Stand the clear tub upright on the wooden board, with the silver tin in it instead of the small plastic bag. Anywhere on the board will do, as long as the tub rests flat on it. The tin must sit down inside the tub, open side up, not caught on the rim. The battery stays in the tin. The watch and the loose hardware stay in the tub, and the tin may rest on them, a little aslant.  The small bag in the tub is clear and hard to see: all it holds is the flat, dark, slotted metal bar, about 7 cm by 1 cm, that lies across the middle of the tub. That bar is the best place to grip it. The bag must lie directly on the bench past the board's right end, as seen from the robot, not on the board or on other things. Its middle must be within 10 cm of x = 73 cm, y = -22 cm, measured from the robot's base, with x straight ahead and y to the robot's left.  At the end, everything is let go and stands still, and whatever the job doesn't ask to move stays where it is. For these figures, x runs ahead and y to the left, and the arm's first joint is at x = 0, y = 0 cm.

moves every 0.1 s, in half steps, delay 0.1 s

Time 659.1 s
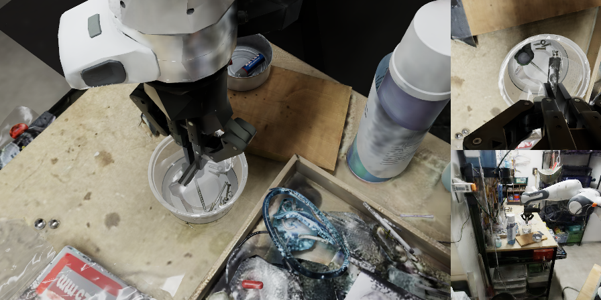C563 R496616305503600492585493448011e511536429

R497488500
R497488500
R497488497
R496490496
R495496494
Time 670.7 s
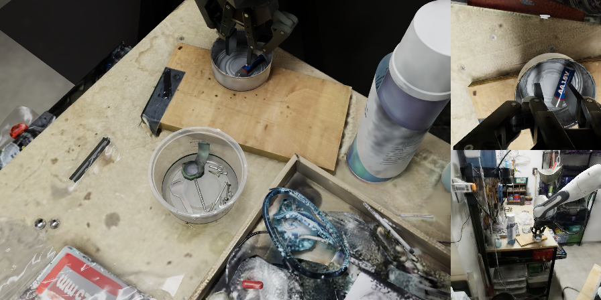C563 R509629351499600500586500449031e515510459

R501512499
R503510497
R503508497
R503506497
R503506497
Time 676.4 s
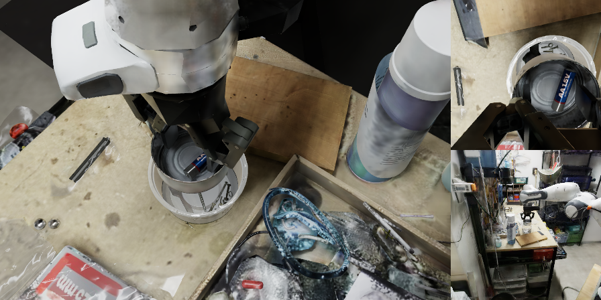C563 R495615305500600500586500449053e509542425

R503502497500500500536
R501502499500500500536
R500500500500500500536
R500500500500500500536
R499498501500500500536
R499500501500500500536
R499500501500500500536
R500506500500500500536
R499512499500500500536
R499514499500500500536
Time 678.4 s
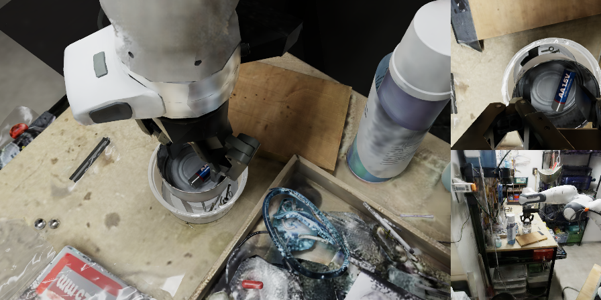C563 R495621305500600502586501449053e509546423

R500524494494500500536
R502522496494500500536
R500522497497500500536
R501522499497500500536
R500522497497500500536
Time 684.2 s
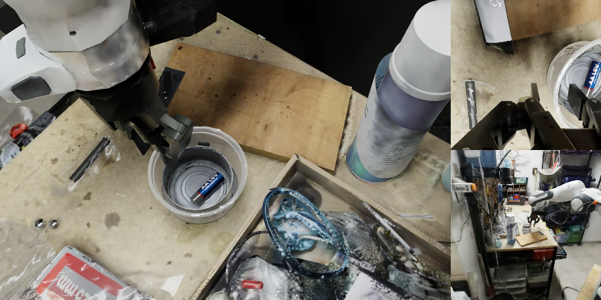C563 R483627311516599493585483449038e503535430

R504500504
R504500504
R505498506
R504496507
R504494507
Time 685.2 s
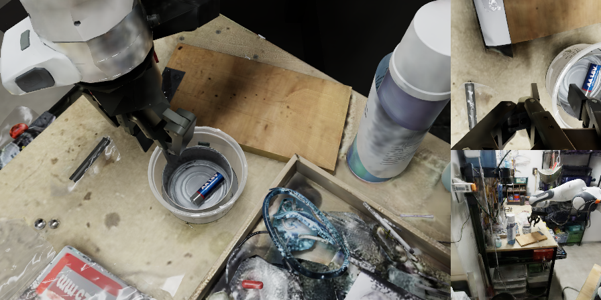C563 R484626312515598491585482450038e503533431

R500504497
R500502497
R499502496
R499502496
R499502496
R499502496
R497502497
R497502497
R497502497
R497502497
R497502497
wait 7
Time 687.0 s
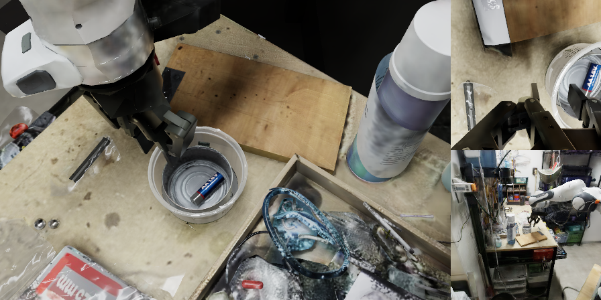C563 R484627312515598491585482450038e503534431

hold
hold
R499500501500500500462
R499500501500500500462
R500500503500500500465
R500500503500500500475
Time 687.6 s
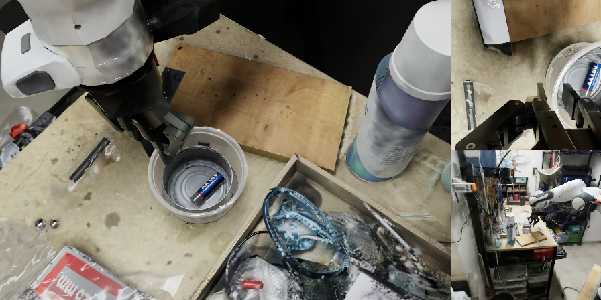C563 R484627312515598491585482450021e503534431

R500500503500500500484
R500500503500500500494
hold
hold
hold
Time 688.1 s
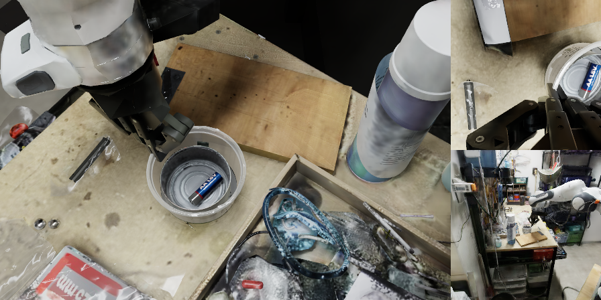C563 R484627312515598491585482450004e503533431

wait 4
R501482501
R501464501
R504436507
R508410512
R523418541
R536434567
R535460568
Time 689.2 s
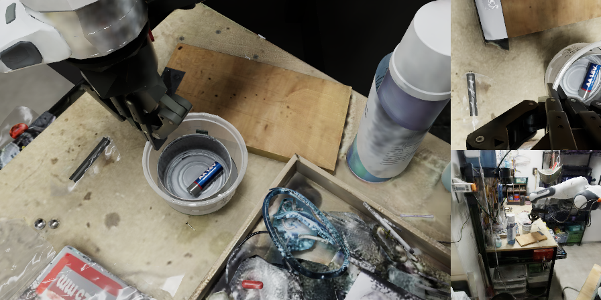C563 R485618312516598489585481451004e503530434

R541480584
R542490591
R544494600
R545494604
R544492600
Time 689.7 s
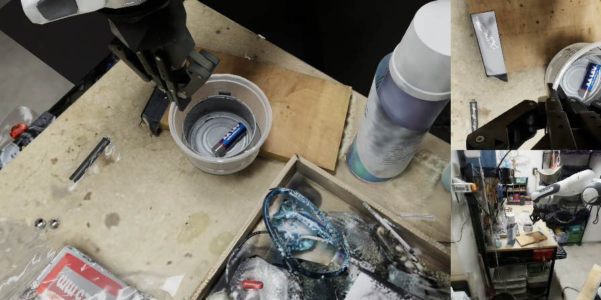C563 R492616324517598491585481451004e507521443

R538490590
R527488569
R520494558
R516498548
R515502540
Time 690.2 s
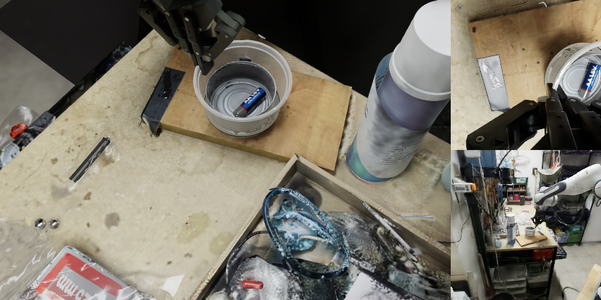C563 R498616336517598492585481451004e509513453

R514500533
R513498529
R510494520
R508496515
R506500513
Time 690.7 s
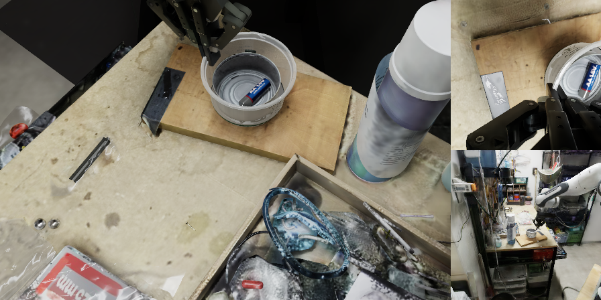C563 R500618341517598492585481451004e509511457

R505504512
R507502510
R507496507
R507490505
R505488503
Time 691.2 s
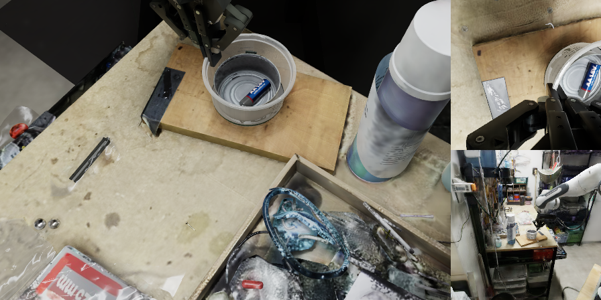C563 R500620342517598492585482451004e510511457

R504488502
R504488504
R503492503
R503496503
hold
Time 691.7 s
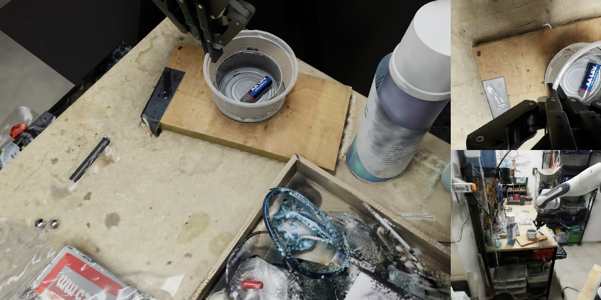C563 R500619343515598491585482450004e510510459

hold
R499504499
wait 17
R500504497
R500510497
R500510497
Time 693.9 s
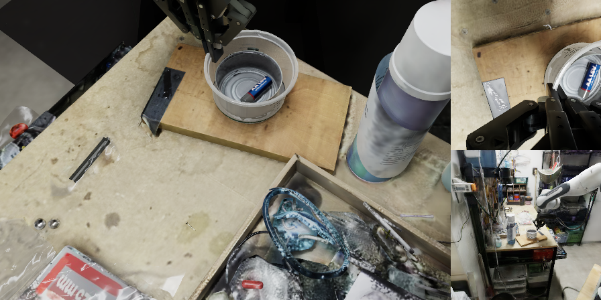C563 R500619343515598491585482450004e510510459

R500514500
R500516500
R500512500
R501514501
R501516501
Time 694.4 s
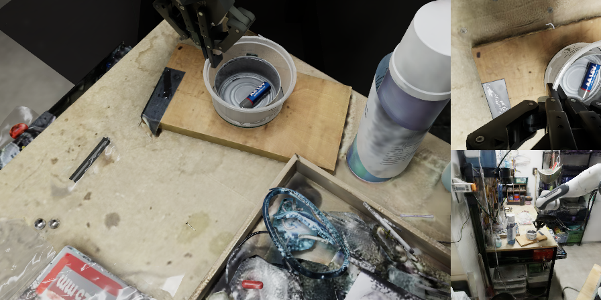C563 R500621342515599491585483449004e510511457

R503514503
R500500500
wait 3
R500500500500500500527
R500500500500500500527
R500500500500500500525
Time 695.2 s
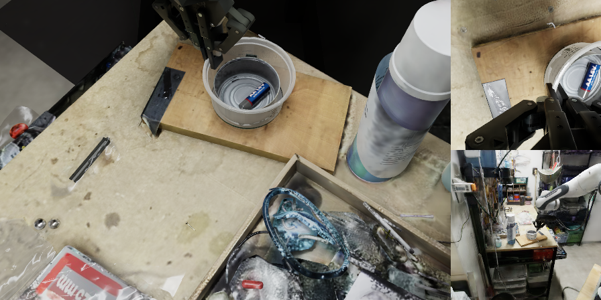C563 R500621342515599491585483449010e510511457

R501502501500500500515
R501502501500500500506
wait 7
R500488503
R498476504
R493444507
R488414511
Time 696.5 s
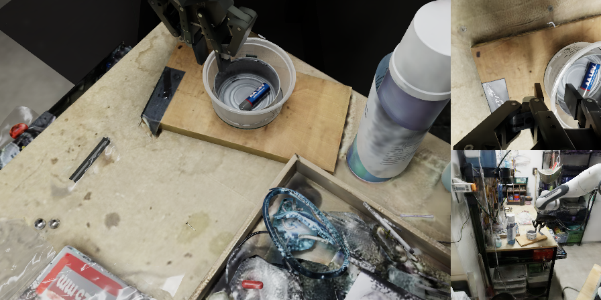C563 R500621342515598491585483449030e510511458

R483392518
R479382524
R482412525
R486446523507502502500
R490476519507502502500
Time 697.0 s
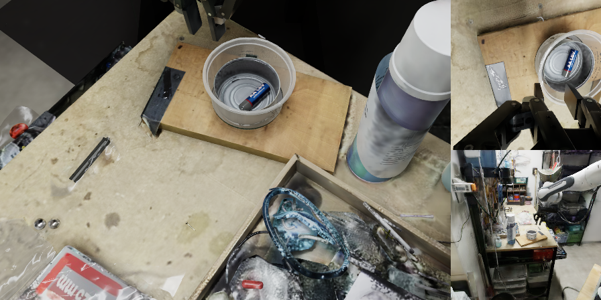C563 R498605342515598488585481451030e509508463

R493492517507502502500
R492496515507502502500
R492496515507502502500
R494494511507502502500
R495492507
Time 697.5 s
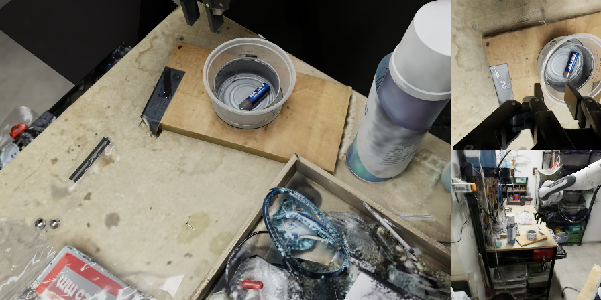C563 R498604343515598490585482450030e509508464

R497492503
R500496500
hold
hold
hold
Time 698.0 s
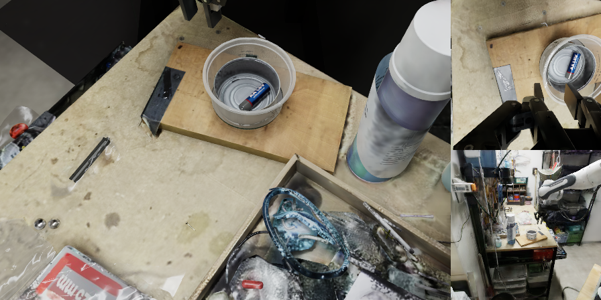C563 R497603344514599492585483449030e509508464

hold
hold
hold
hold
hold
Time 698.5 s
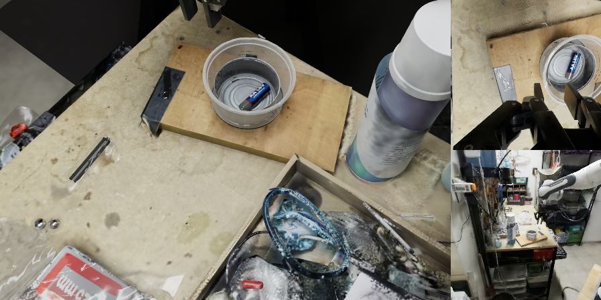C563 R497603344514599492585483449030e509508464

hold
hold
hold
hold
hold
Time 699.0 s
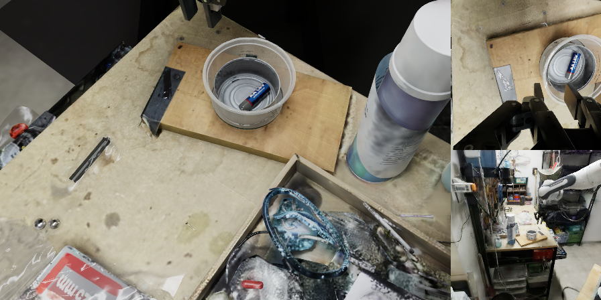C563 R497603344514599492585483449030e509508464

done
